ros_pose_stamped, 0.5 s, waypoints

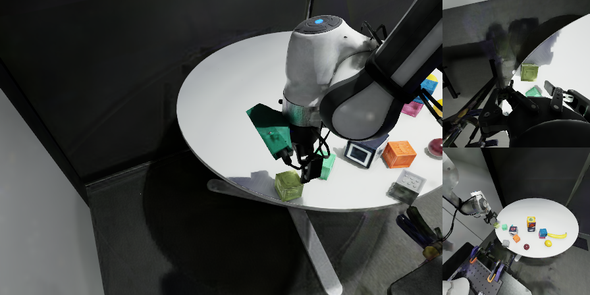R 492 243 105, -2 -1 -100, 99 -16 -2, 82. Camera 149 559 649, 65 -25 -72, -43 -90 -7
pose: {position: {x: 0.4915, y: 0.2431, z: 0.1049}, orientation: {x: -0.762, y: -0.648, z: 0.010, w: 0.003}}
gripper: {position: 0.0821}

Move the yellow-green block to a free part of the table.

pose: {position: {x: 0.5033, y: 0.2501, z: 0.0320}, orientation: {x: -0.771, y: -0.636, z: 0.003, w: 0.002}}
gripper: {position: 0.0819}
